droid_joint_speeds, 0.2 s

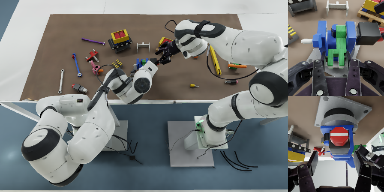R joints 20 -19 13 -149 70 137 72, 347 -51 159, 0 72 -70, -100 1 0, 67. L joints 0 -59 -80 -154 -29 151 -55, 278 35 129, 70 1 -71, 4 -100 3, 40. Camera -294 6 982, 42 2 -91, 1 -100 -2

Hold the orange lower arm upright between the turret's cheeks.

[0.00, 0.00, 0.01, 0.00, 0.00, 0.02, 0.03, 0.24, 0.00, 0.00, 0.00, 0.00, 0.00, 0.00, 0.00, 1.00]
